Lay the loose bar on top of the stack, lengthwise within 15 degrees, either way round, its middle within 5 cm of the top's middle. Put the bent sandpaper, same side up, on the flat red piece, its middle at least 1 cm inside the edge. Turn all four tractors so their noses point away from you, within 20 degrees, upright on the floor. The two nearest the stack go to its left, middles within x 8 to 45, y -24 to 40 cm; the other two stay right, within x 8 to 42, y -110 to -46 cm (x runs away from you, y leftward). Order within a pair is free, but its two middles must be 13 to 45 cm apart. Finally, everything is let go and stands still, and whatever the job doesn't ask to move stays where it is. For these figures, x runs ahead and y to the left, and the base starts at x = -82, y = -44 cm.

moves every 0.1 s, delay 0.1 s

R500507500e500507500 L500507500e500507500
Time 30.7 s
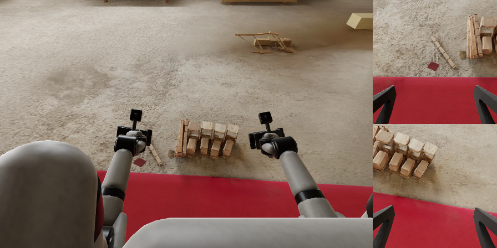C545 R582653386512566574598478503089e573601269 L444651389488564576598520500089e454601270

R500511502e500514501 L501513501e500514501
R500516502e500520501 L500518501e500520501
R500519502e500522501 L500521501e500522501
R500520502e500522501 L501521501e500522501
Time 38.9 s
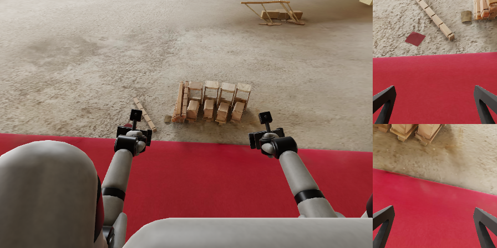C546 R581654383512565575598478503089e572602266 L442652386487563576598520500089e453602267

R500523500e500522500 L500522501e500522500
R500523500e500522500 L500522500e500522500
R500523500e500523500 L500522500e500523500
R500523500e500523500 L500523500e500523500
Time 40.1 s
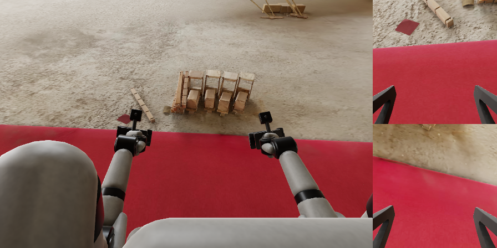C546 R587657385512565575597478504089e578605267 L448655386487563576598520501089e459605267

R500522500e500522500 L500522501e500522500
R500522500e500522500 L500522500e500522500
R500522500e500522500 L500522500e500523500
R500516500e500516500 L500516500e500517500
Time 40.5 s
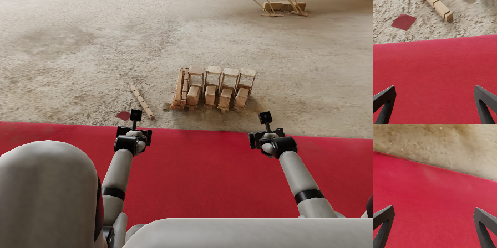C546 R586658384512565575597478504089e577606266 L447656386487563576598520500089e458606267

R500511500e500511500 L500511500e500511500
R500506500e500506500 L500506500e500506500
R500505500e500506500 L500505500e500506500
R500505500e500506500 L500504501e500506500
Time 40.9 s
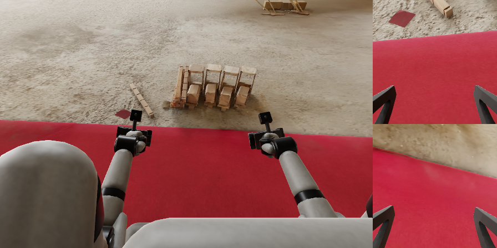C546 R586660380513566574598478503089e577608262 L447658382487564576598520500089e457608264

R501505500e501507500 L500503501e499507500
R501505501e501507500 L500504501e499507500
R501504500e501505500 L500504501e500506500
R501505500e501506500 L500504501e500506500
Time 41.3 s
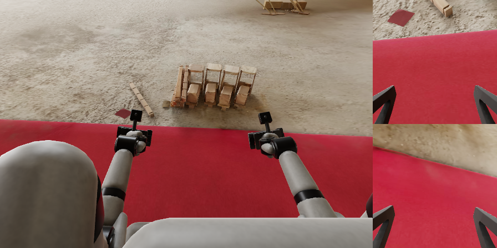C546 R586660380512566574598478503089e577608262 L448658383487564576598520500089e458608264

R501505500e501506500 L500504500e499506500
R500505500e501506500 L499504501e499506500
R500504500e500505500 L499504501e500505500
R501504500e500505500 L500504501e500505500
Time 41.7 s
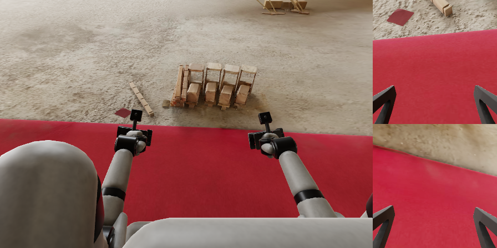C546 R586660380512566574598478503089e577608262 L448658383487564576598520500089e458608264

R501504500e501506500 L499505500e499506500
R501505500e501507500 L500503501e499507499
R501505501e501506500 L500504501e499507499
R500505500e500505500 L500504500e500505500
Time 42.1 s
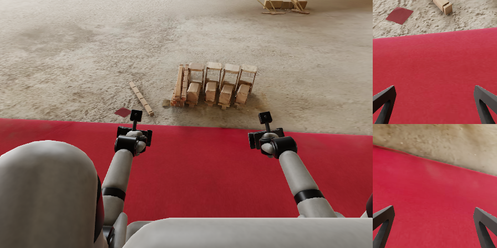C546 R584655385512565575598478503089e575603267 L445653386487564576598520500089e456603268

R500504500e500504500 L499503500e500504500
R501503500e501504500 L499502500e499504500
R501502500e501504500 Le499504500
R501502500e501504500 Le499504500
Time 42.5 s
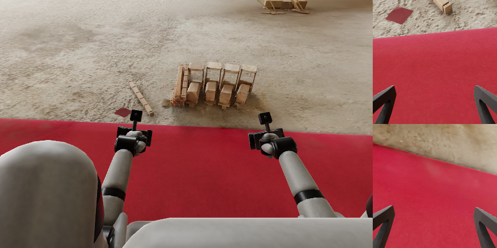C546 R584656384512566574598478503089e575603267 L445653386487564576598520500089e456603268

Re501504500 Le499504500
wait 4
R502502496498495495500 L504501498497504503500
R503503492495491491500 L508500496494509506500
R507504484490482483500 L515499491488517511500
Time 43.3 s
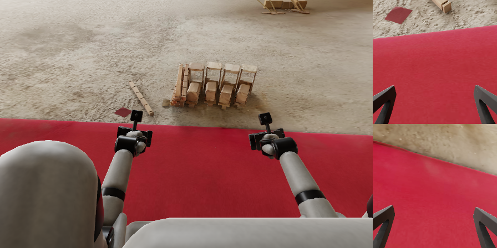C546 R585656383512567573596473509089e579601266 L447655385489567574597522494089e453601269

R510503480487476477500 L516493491485523515500
R516502477486472474500 L516490490485528516500
R518502477486471475500 L514490488486530515500
R517501476486469476500 L511490484487530514500
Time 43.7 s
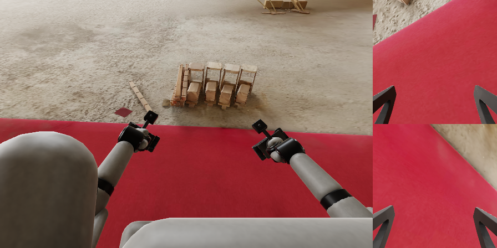C546 R587658374508577563571451550089e595592265 L457653380502580560581533452089e440592271

R517499476487469477500 L509489481488531513500
R514496475487468479500 L505487477490531510500
R512494474487467480500 L503485473492531507500
R510492473487467482500 L501484467493530503500
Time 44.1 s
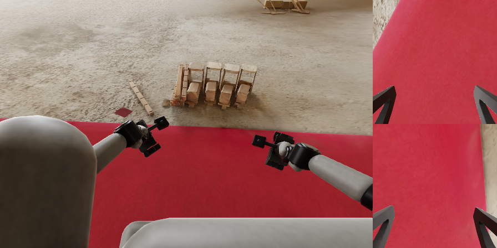C546 R590659365506585552531449580089e608577265 L463650372514589544551532420089e428578274

R510492471487467483500 L501485462492528500500
R506491470487467485500 L499482456492523496500
R505491469487466486500 L502479450491519493500
R503489468487466488500 L504477446490514491500
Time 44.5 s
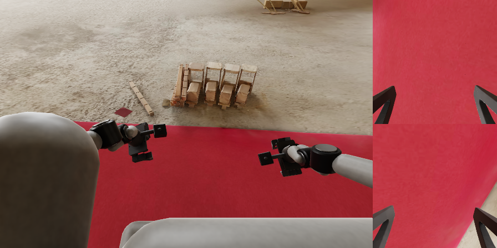C546 R592656351503594535471467590089e616559265 L466640354534591524515520403089e415560268

R502488467487466489500 L503477444490510490500
R500488466488466490500 L504478446490508491500
R498489465488466491500 L503480450491507492500
R498489466489468493500 L502486463493505493500
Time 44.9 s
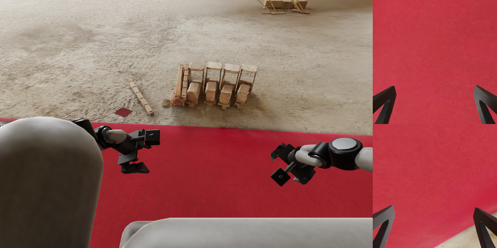C546 R591651337503598518427489568089e619548264 L470629334549587508503507400089e409544261

R498490469490470495500 L500492473495503496500
R500492477492478497500 L500498485497501498500
R499495485494485498500 L501500493
R500498493497493499500 L501502497
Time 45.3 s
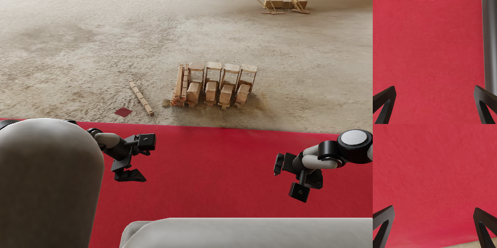C546 R590648328502600508410499543089e620543263 L469627328552585503501503400089e408537259

R501500498 L501502497
L501502497
L501502497
L501502498
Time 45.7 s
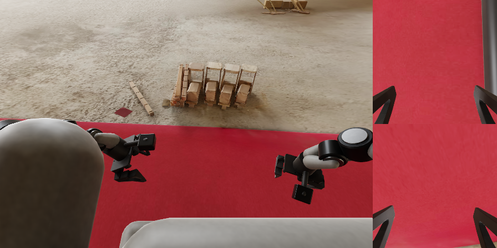C546 R589648327503600507408500539089e620543263 L469627327552585503501503400089e408537259

L501502498
hold
hold
hold
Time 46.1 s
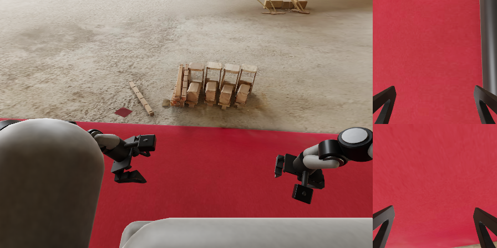C546 R590647327503600507408500539089e620543264 L470627327552585502501502400089e408537259

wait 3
B505500499
B510500499
B515500500
B518500500
B519500500
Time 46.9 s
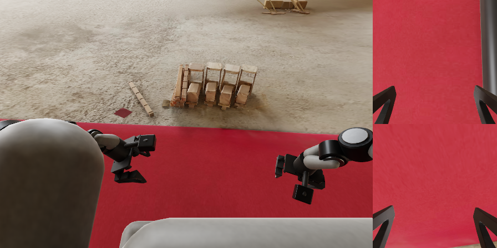C546 R590648327503600507408500539089e620543264 L470627327552585502501502400089e408537259

B519500501
B519500501
B519499500
B519499500
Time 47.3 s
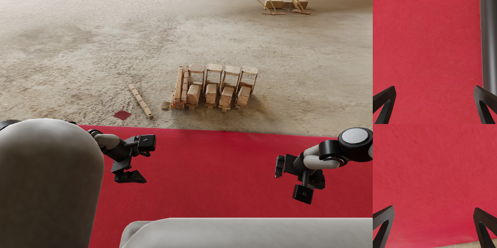C545 R593650326503600507408500539089e623545263 L472629326552585502501502400089e411539258

B519499501
B519499500
B519499500
B519499500
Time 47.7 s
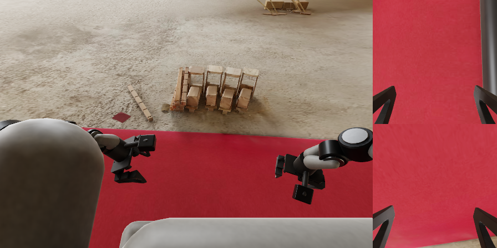C545 R588643330503600506409500540089e617538266 L468623332552585502499502400089e405532264

B520499501
B520499501
B520499500
B519499501
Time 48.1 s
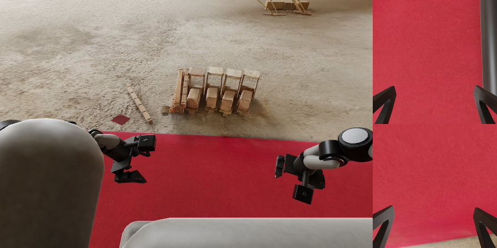C545 R589646327503600506408500540089e619541263 L469626328552585502500502400089e407535260

B519499501
B519499501
B519499501
B519499500
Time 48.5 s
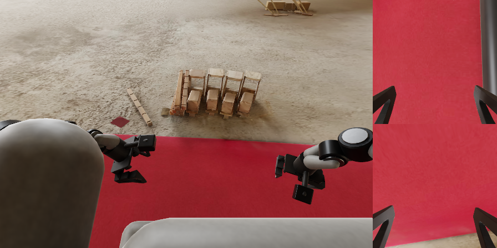C546 R589648324503600506408500540089e619543260 L469628325552585502500502400089e407537258

B519499500
B519499500
B520499501
B520499501
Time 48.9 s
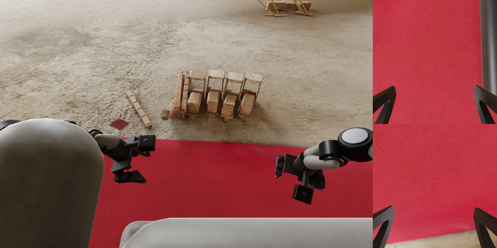C546 R592653325503600506408500540089e622548262 L472632326552585502500502400089e410542259

B520499501
B519499500
B519499500
B519499501
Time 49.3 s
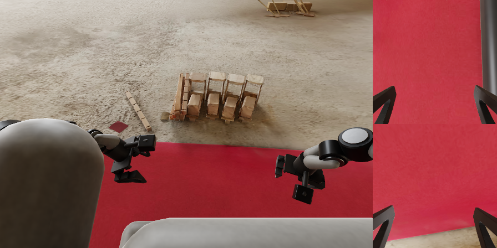C546 R591649326503600506408500539089e621544263 L470629326552585502501502400089e409538258

B519499501
B519498501
B519498501
B519498500
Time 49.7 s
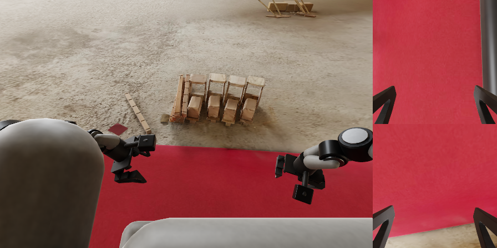C545 R589645328503600506408500539089e619540265 L469624329552585502501502400089e407534261

B520499500
B520499501
B520499501
B520499501
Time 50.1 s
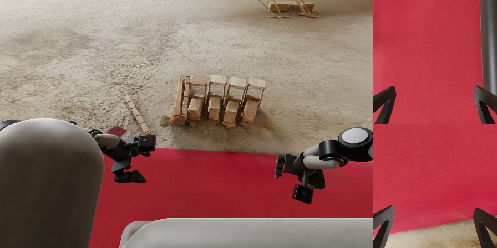C546 R591649325503600507408500539089e621544261 L471629324552585503501502400089e410538256

B519499500
B519499500
B519499501
B519499501
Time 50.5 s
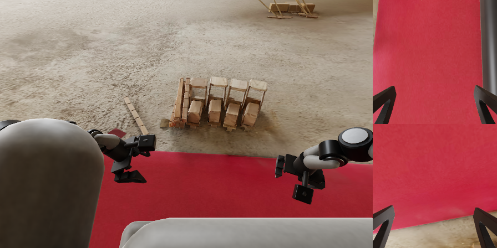C545 R589648328503600507408500539089e619543265 L468627328552585503501502400089e407537259

B519499501
B519499500
B519499500
B519499501
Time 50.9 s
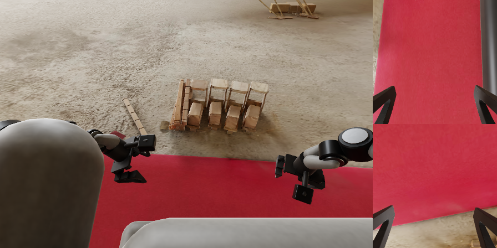C546 R590646330503600507408500539089e620541266 L470625329552585502501502400089e408535261

B520499501
B520499501
B520499500
B519499500
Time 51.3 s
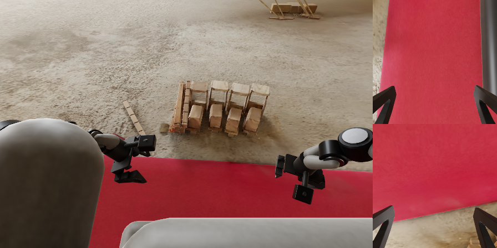C546 R586647324503600506408500540089e616542260 L466627325552585502500502400089e404536257

B519499501
B519499501
B519499501
B519499501
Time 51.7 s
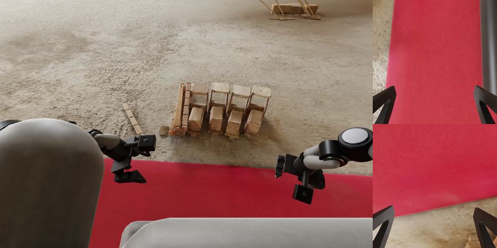C546 R590649326503600506408500540089e619544262 L469629326552585502500502400089e407538258

B519499500
B519499500
B519499500
B520499501
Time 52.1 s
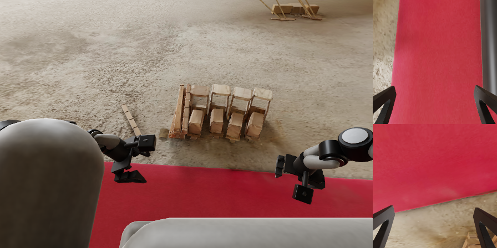C545 R588649328503600506408500539089e618544264 L468628328552585502501502400089e406538260

B520499501
B520499501
B519499500
B519499500
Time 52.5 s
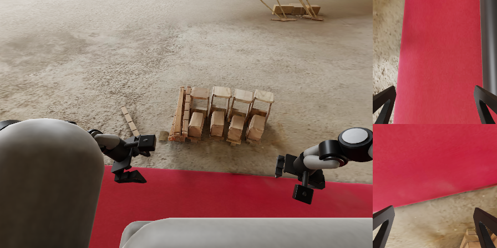C545 R589648325503600506408500539089e619543262 L469627326552585502501502400089e407537258

B519499501
B519499501
B519499501
B519499501
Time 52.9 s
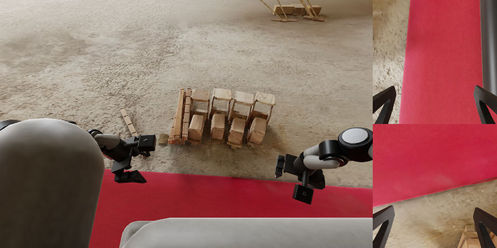C546 R590648328503600506408500539089e620544265 L470628329552585502501502400089e408538261

B519499500
B520499500
B520499501
B520499501
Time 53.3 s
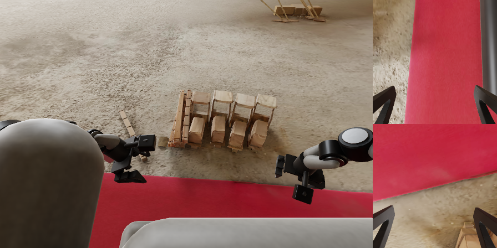C545 R588646328503600507408500539089e618542265 L468626328552585502501502400089e406536259

B519499501
B519499500
B519499500
B519499501
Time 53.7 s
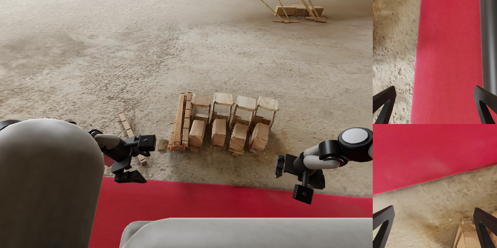C546 R589650328503600506408500540089e619545265 L469630330552585502500502400089e407539262

B519499501
B519499501
B519499501
B520499500
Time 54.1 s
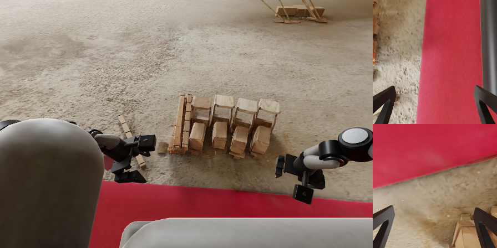C546 R589647329503600506408500539089e620542266 L469627329552585502501502400089e408536261

B520499500
B520499501
B519499501
B519499501
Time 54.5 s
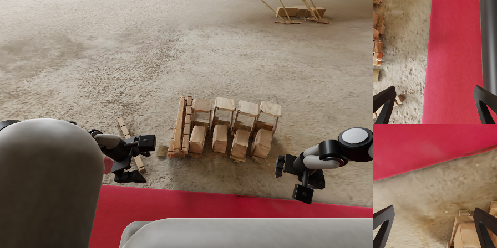C546 R588651320503600506408500540089e617546256 L468630321552585502500502400089e406540254

B519499501
B519499500
B519499500
B519499501
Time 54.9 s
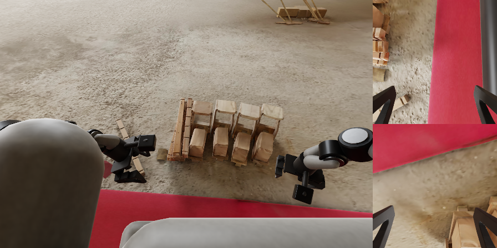C546 R590648327503600506408500540089e619544264 L470628328552585502500502400089e407538261

B519499501
B519500501
B520500500
B520500500
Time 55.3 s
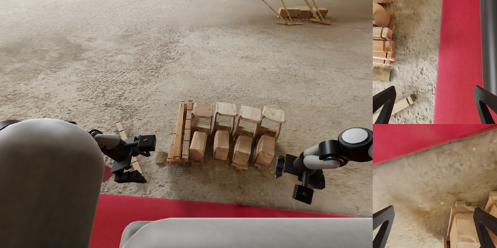C545 R589644326503600506408500540089e619539262 L469624327552585502500502400089e407533259

B520500501
B519500501
B519500501
B519500500
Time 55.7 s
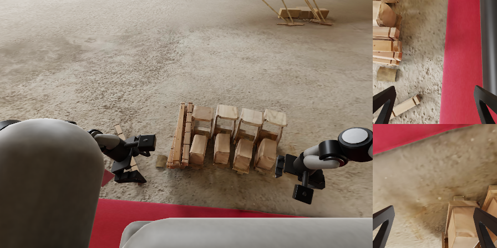C546 R588647327503600507408500538089e619542264 L468627326552585503502502400089e407536258

B519500500
B519500501
B519500501
B519500501
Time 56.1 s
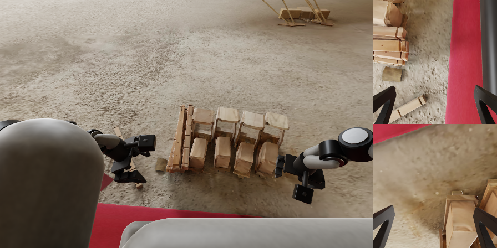C546 R589650326503600506408500539089e619545262 L469630326552585502501502400089e408540258

B520500500
B520500500
B520500501
B519500501
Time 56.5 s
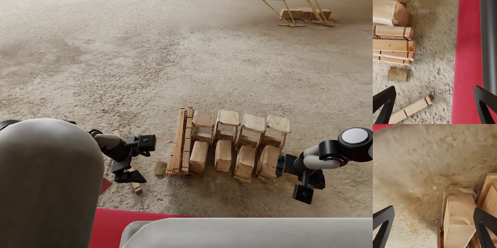C546 R590647327503600506408500539089e620543264 L470627327552585502501502400089e408537259

B519500501
B519500501
B519500500
B520500500
